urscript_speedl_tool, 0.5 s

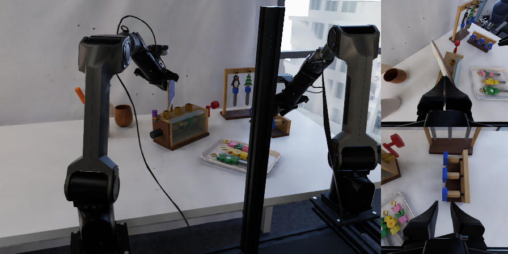R 326 419 1110, -27 85 45, 93 10 36, 27. L -88 312 1078, 35 73 58, 86 -1 -51, 0. Camera 528, 0 40 92, 100 0 0

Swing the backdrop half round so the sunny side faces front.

speedl(in_tool([0.000, 0.000, 0.000, 0.00, 0.00, 0.00]), a=5) # right
rq_move(187) # right
speedl(in_tool([0.050, 0.071, 0.044, 0.34, -0.01, -0.36]), a=5) # left
rq_move(255) # left
